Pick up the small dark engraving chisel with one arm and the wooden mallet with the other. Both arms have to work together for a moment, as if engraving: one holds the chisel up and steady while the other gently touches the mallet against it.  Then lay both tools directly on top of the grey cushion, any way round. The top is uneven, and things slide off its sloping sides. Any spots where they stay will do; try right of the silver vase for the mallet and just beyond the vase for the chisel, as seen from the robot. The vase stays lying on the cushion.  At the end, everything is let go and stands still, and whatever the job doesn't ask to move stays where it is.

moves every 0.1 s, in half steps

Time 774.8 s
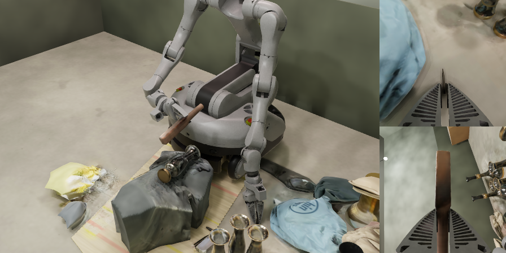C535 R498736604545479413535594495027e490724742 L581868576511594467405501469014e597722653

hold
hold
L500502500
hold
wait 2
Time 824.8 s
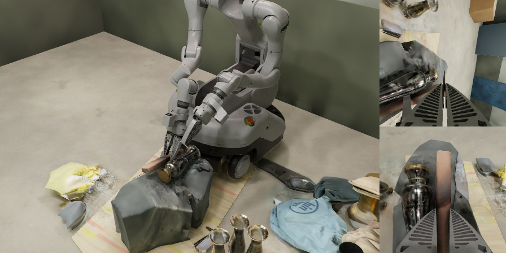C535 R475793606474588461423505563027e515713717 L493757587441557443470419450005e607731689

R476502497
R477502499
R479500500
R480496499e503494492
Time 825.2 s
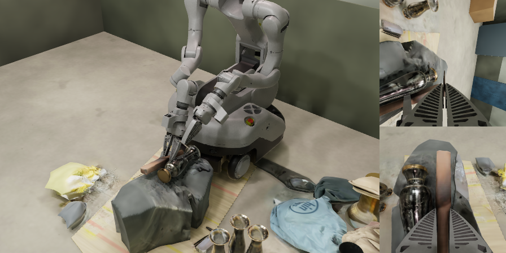C535 R474794606473588461423505564027e515713717 L493757587441557443470419450005e607731689

R482494501e503494492
R490498504
R491502505
R494502503
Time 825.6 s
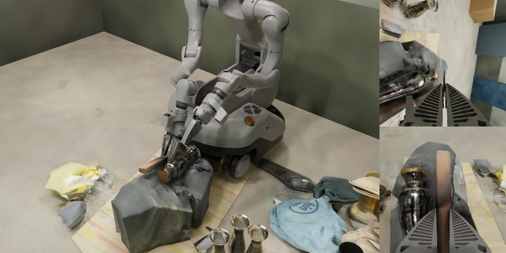C535 R473793606472588461424505565027e515713716 L493757587441557443470419450005e607731689

R494502503
R496502501
hold
hold
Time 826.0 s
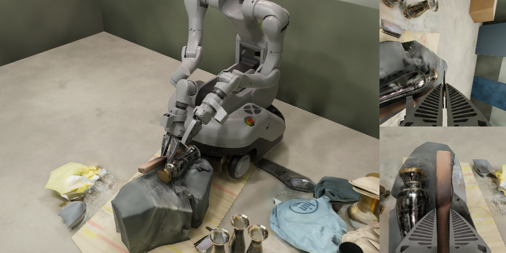C535 R472793606472588461424504565027e515713716 L493757587441557443470419450005e607731689

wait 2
R500504500
R500508500
R499508501
R497508500
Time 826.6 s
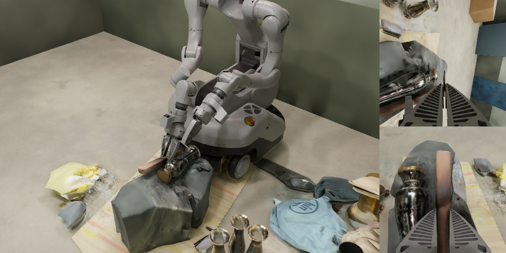C535 R472795606472588461424505565027e515713716 L493757587441557443470419450005e607731689

R499508499
R499508499
R499506499
R497506497
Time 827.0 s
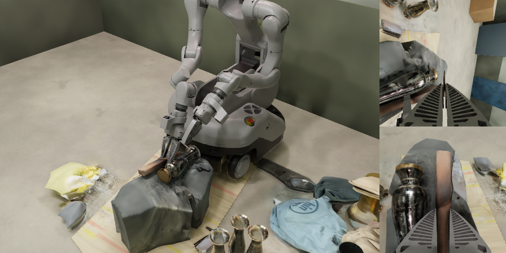C535 R472797606472588461424505565027e515713717 L493757587441557443470419450005e607731689

R499504499
R499500499501500501515
R499496496501500501515
R497494494499500501514
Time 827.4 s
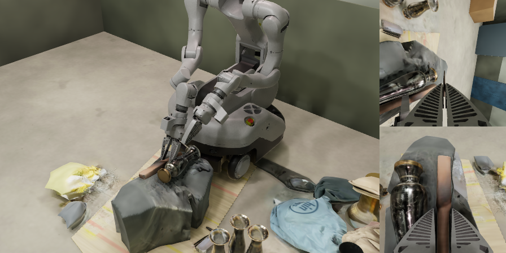C535 R473798607472588462424504565038e515713716 L493757587441557443470419450005e607731689

R495494494
R496496496
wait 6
R500498500e501500501
R501496504e502508509
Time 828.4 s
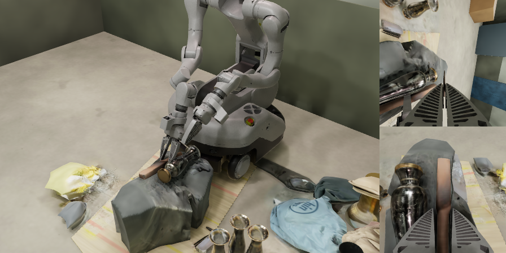C535 R472797606471588461424504565040e515713717 L493757587441557443470419450005e607731689

R501494510494500500500e508516520
R502492517492500500500e514528536
R503492530492500500500e518532546
R501488537490500501500e520536555
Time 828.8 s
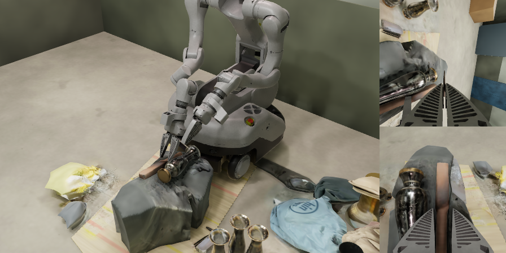C535 R472793608471584455424508565040e518718724 L493757587441557443470419450005e607731689

R501484545490500501500e522538563
R503478554489500502500e526536571
R504470561489498502500e530536578
R507466570490498504500e533532581
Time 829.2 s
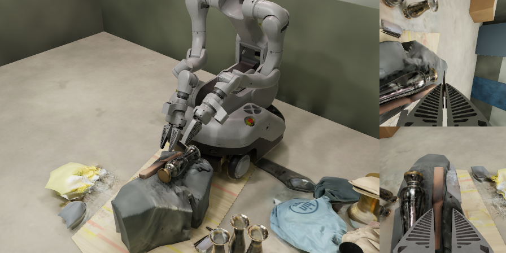C535 R472786617469579447423512563040e523725738 L493757587441557443470419450005e607731689

R506460573488500505500e534526585
R512456576488498505500e537522588
R516454577491498505500e536516584
R515452576491498505500e534510580
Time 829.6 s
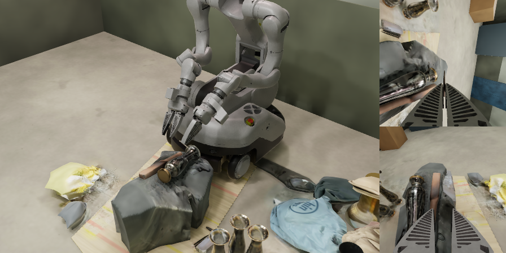C535 R474774630466572440422515561040e529729753 L493757587441557443470419450005e607731689

R515454570491498505500e531504572
R514458563494498505500e527502565
R512464554496498504500e522498551
R509474540e515498538
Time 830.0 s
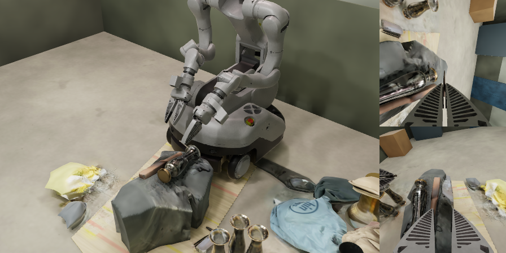C535 R477765640465568435421516559040e534729765 L493757587441557443470419450005e607731689

R504488529e509498522
R501498516e505500512
R500502508
R500504506
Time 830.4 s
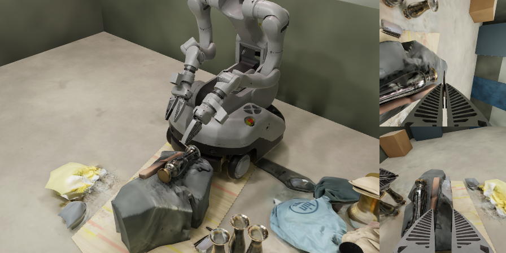C535 R478764642465568435421515559040e535729767 L493757587441557443470419450005e607731689

R498504504
R498504504
R498504504
R500502503
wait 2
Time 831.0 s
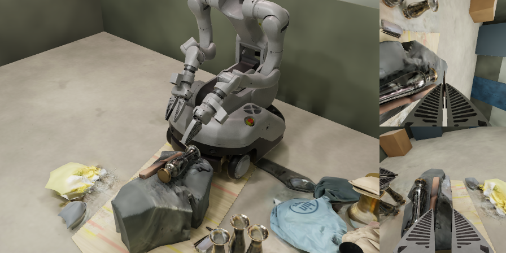C535 R478764643465568436421515559040e535729766 L493757587441557443470419450005e607731688

hold
L490506495495508494500
L481510491489516488500
L476512489488518487500
L475510487488518487500
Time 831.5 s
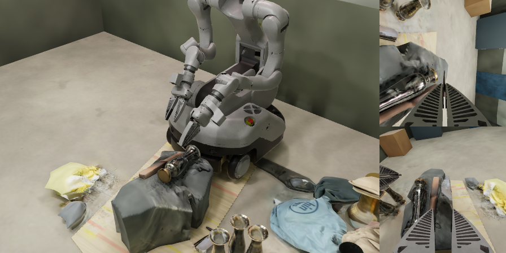C535 R478764643465568436421515559040e535729766 L490759586440558445460419458005e607731683

L475510487488518484500
L476510489489518485500
L478512488489518485500
L476514489488518484500
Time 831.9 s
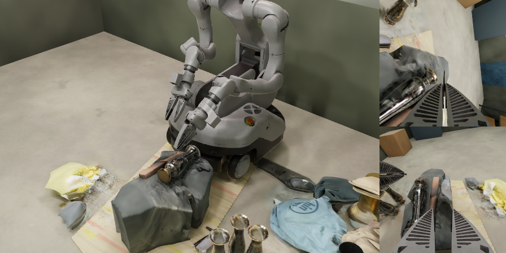C535 R478764643465568436421515559040e535729766 L485761584439560448447420471005e607729674

L476512489488518484500
L479512486488518484500
L480512483488518484500
L481512485488518484500
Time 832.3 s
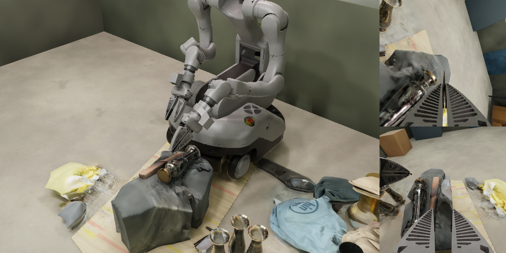C535 R478764643465568436421515559040e535729766 L480763582439562451436425485005e606727665

L479512486488518484500
L478512485488518484500
L480510483487518485500
L480508483487518485500
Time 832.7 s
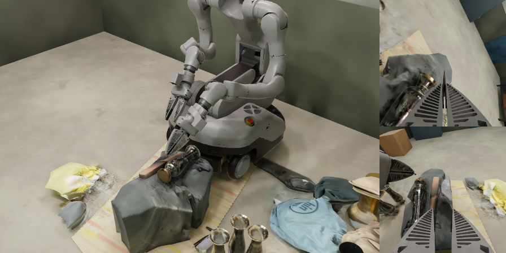C535 R478764643465568436421515559040e535729766 L475766580439565454427431499005e604723656

L480510481487518482500
L481508479487516485500
L481508479487516485500
L480510481488518484500
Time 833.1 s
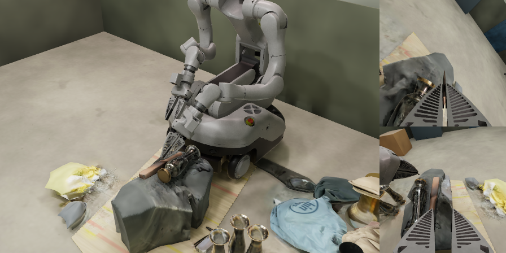C535 R478764643465568436421515559040e535729766 L471769578441568457421440514005e600719648

L480508481487516485500
L481506479487516485500
L480510481488518484500
L480506478487518485500
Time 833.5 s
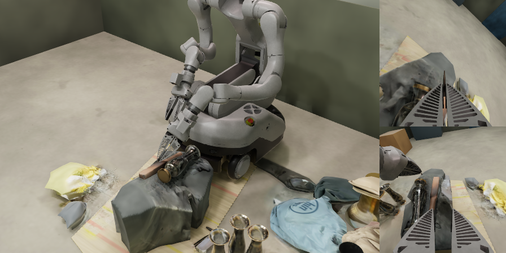C535 R478764643465568436421515559040e535729766 L466771576443571459418450529005e595714641

L481508479487518485500
L483512481485518484500
L485510481487516485500
L485510481487516485500
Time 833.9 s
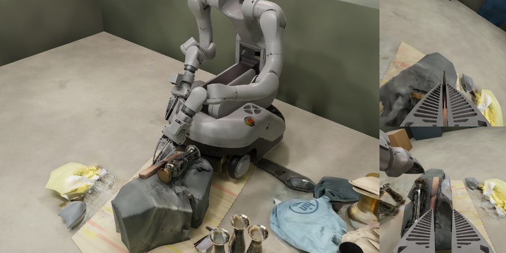C535 R478764643465568436421515559040e535729766 L462774574445573460418462543005e590708635

L484514479485518484500
L487512482489516485500
L490512480491514487500
L488516481488514487500
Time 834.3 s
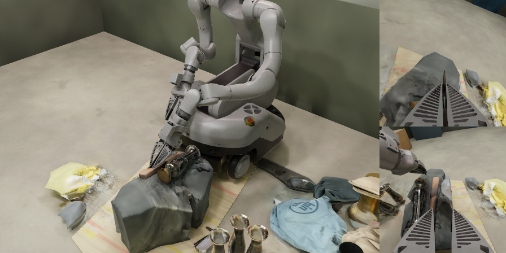C535 R478764643465568436421515559040e535729766 L459778572448575461421474555005e584703631

L490518483488514487500
L491514487491512490500
L492514488493510493500
L493516490493510493500
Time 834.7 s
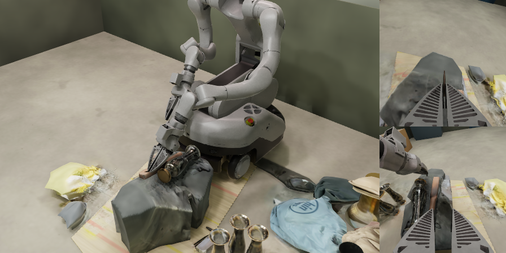C535 R478764643465568436421515559040e535729766 L457782571449577461425482563005e579699628

L495518488493508493500
L493516490493508493500
L495514491493508493500
L496510493495506494500
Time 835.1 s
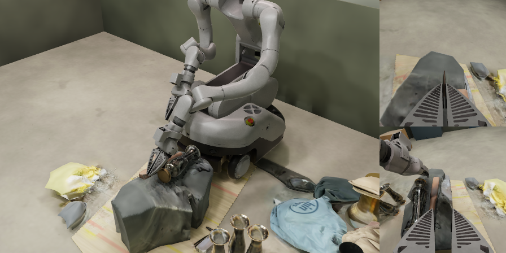C535 R478764643465568436421515559040e535729766 L456786569451578461428489568005e576696628

L499508493496504496500
L497510494496504496500
L497510494496506496500
L497508494496504496500
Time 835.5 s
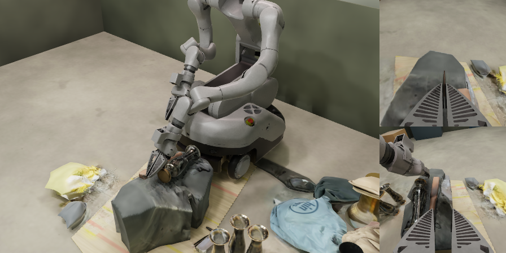C535 R478764643465568436421515559040e535729766 L456788569452578461430492571005e573694627

L502508493496504496500
L499508496497504497500
L500508494497504497500
L500508494496502496500
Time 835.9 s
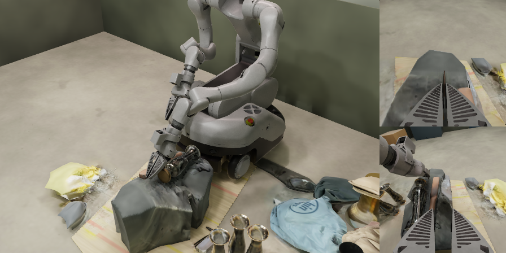C535 R478764643465568436421515559040e535729766 L456790569452579461431495573005e572693627

L500508494496502496500
L499506496497504497500
L497506494496504498500
L499506493
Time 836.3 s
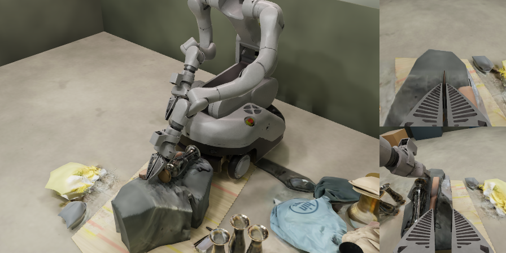C535 R478764643465568436421515559040e535729766 L456791569453579461433497574005e570692627

L499506493497502497500
L499506493496504496500
L497504494496504498500
L499502496
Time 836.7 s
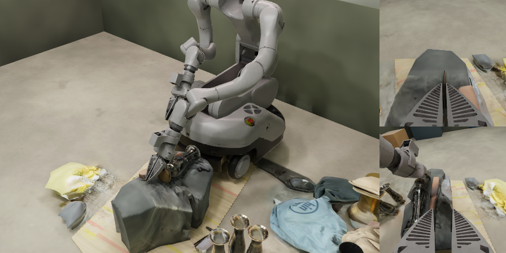C535 R478764643465568436421515559040e535729766 L455792568453579461435499576005e568692627

L500500494
L503502494
L503502494
L503500494
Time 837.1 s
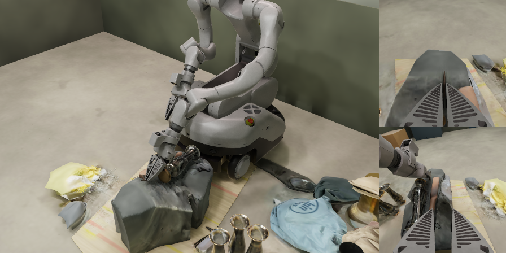C535 R478764643465568436421515559040e535729766 L455792568453579460435499576005e568692627

L503502497
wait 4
L500502500
L500506500
L500510500
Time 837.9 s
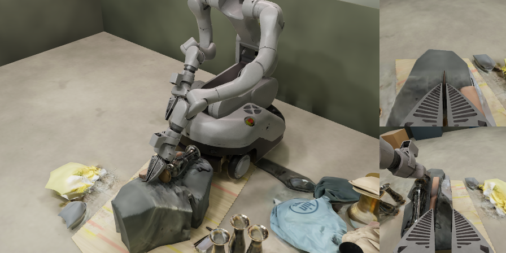C535 R478764643465568436421515559040e535729766 L455793567453579460435500576005e568692627

L499510501
L499506501
L497506503
L497508503
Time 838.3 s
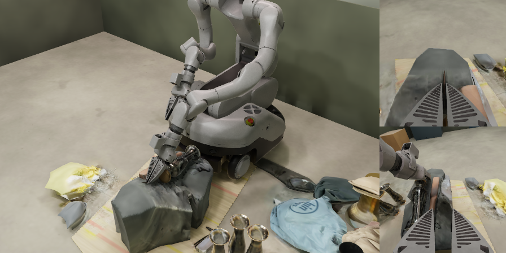C535 R478764643465568436421515559040e535729766 L456795567453579460435500576005e568692628

L497506503
L499502501500500500514
L499500501500500500511
L499500501500500500506
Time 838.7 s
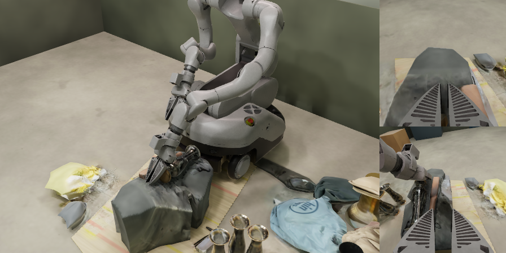C535 R478764643465568436421515559040e535729766 L455796568453579460435500576015e568692628

hold
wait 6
L502494496e501498499
L506480489500498503500e515498492
L515462481500496506500e536500486
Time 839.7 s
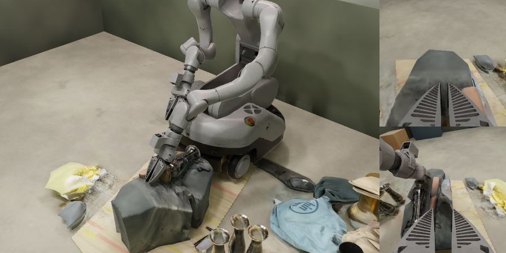C535 R478764643465568436421515559040e535729766 L456792566452578459434499575015e570692627

L525448480500494508500e555502483
L536436481500494508500e569502481
L545424484498496507500e579498480
L551418491495498507500e583494481
